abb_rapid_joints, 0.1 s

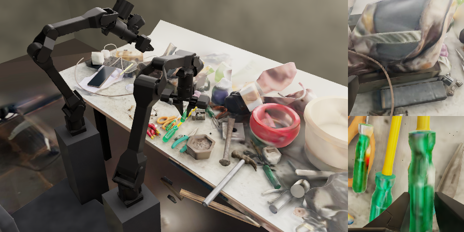R joints 26 118 99 -71 0 -9, 356 -48 86, 0 0 -100, 58 -82 0, 15. L joints 0 70 73 -43 0 0, 354 220 282, 76 0 -65, 0 -100 0, 86. Camera -316 -891 872, 48 65 -59, 81 -59 0
T_ROB_R: MoveAbsJ [25.9,118.2,99.2,-71.0,-0.3,-9.4], vmax, fine, tool0;
T_ROB_R: g_MoveTo 14.6;
T_ROB_L: MoveAbsJ [-0.2,70.0,73.2,-43.4,-0.5,-0.1], vmax, fine, tool0;
T_ROB_L: g_MoveTo 86.0;

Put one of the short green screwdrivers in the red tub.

T_ROB_R: MoveAbsJ [24.8,118.1,99.6,-69.9,-0.6,-9.5], vmax, fine, tool0;
T_ROB_R: g_MoveTo 0.0;
